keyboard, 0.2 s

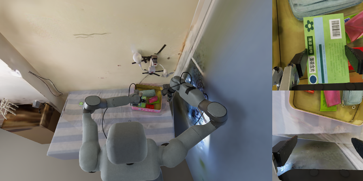R 267 1164 662, -2 98 21, -11 -21 97, 100. L 43 1299 672, 24 91 34, 97 -20 -15, 63. Camera 1357, -1 85 53, 100 1 0

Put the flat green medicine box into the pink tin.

L> f17 w1 x41
